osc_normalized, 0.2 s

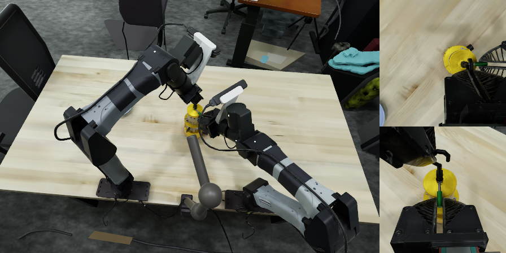R 262 -32 189, 63 61 -48, 68 -73 -2, 8. L 291 2 255, 31 -34 -89, -74 -67 0, 6. Camera -170 -8 846, 50 3 -87, 9 -100 2

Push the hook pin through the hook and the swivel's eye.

[0.009, 0.011, 0.003, 0.000, 0.000, 0.000, 0.95, 0.000, 0.000, 0.000, 0.000, 0.000, 0.000, 1.00]
